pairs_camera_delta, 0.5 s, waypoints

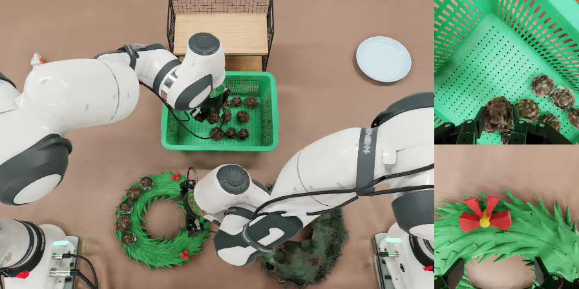R -101 203 1016, -39 40 83, 19 92 -35, 89. L -16 -94 1085, 4 34 94, 75 -63 20, 38. Camera 1051, -2 -36 -93

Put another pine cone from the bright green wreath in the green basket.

R: position x=+2 y=+7 z=+14 rotation rx=+0.1 ry=+0.7 rz=-0.9 | L: position x=-2 y=+9 z=+35 rotation rx=-0.8 ry=-1.4 rz=+0.6 grip=+13
